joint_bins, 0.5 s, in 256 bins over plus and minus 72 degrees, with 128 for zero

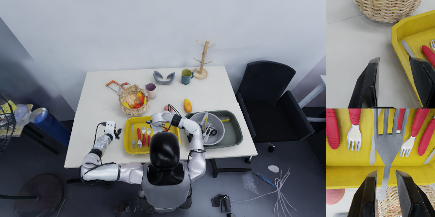R joints -106 -22 82 27 -14 -32 65, 316 56 110, 23 16 -96, -14 98 13, 19. L joints -51 112 -73 -14 -97 -2 -11, 306 272 121, 78 -25 -57, -29 -96 1, 32. Camera -191 19 1071, 55 -2 -83, -4 -100 0

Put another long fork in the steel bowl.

137 74 128 88 136 132 137 0 128 128 128 128 128 128 128 99
